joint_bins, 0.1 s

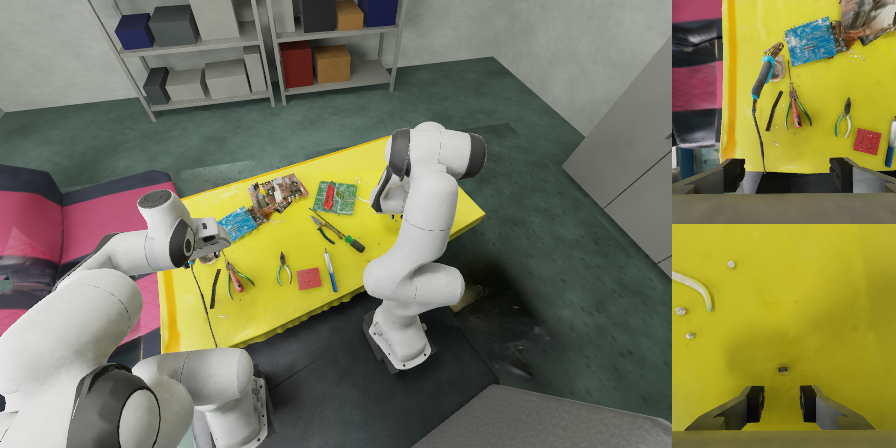R joints -30 22 -1 -145 0 168 39, 382 -520 46, 0 -1 -100, -43 -90 1, 30. L joints -18 -35 10 -161 8 127 30, 334 233 286, 1 1 -100, 2 -100 -1, 75. Camera -220 34 1056, 54 -23 -81, -40 -92 0

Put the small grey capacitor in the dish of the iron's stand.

128 128 128 128 128 128 128 97 129 127 129 129 128 127 129 255
